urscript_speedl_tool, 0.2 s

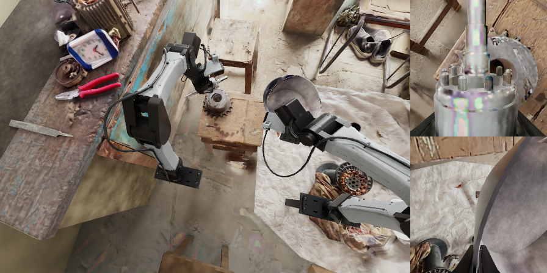R 242 658 243, 11 88 46, 28 -47 84, 5. L -62 649 434, 35 93 12, 38 -2 -92, 54. Camera 797, -11 95 30, 99 11 0

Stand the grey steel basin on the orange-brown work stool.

speedl(in_tool([0.100, -0.068, -0.014, 0.03, 0.09, -0.18]), a=5) # right
rq_move(255) # right
speedl(in_tool([0.000, 0.000, 0.000, 0.00, 0.00, 0.00]), a=5) # left
rq_move(221) # left
